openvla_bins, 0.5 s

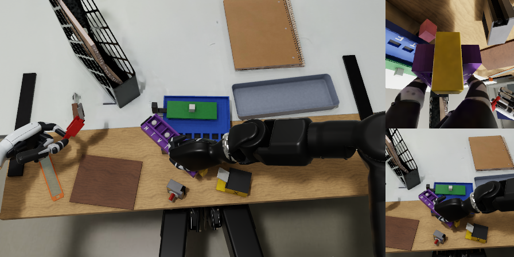R -33 53 857, -52 -13 84, -68 66 -32, 50, tips 10 35 210, 15 98 204, -3 54 137, -25 64 135, -47 75 135. L -291 24 842, 97 -13 22, -25 -56 79, 8, tips 9 63 194, 17 125 183, 25 88 133, 47 95 126, 69 106 120. Camera 891, 0 -42 -91

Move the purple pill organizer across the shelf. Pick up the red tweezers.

187 130 126 130 130 133 1 128 128 128 128 128 128 128 128 128 128 128 128 128 128 128 128 128 128 128 128 128 0 128 128 128 128 128 128 128 128 128 128 128 128 128 128 128
